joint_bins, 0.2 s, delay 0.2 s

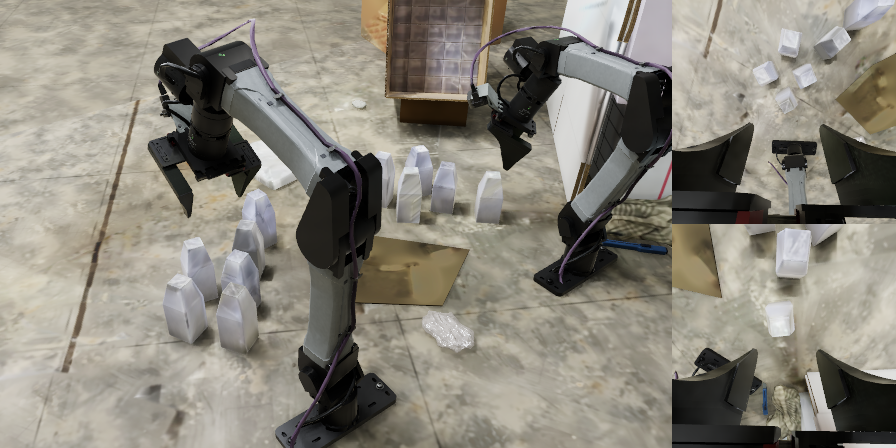R joints -11 69 66 -68 -20 -50, 233 -320 168, 36 27 -89, 66 -75 4, 78. L joints 11 85 109 -87 4 9, 271 355 299, 45 2 -89, 3 -100 0, 87. Camera -499 677 836, 65 -48 -59, -59 -81 0

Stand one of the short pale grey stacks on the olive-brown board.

126 128 127 128 127 125 229 128 128 128 128 128 128 255
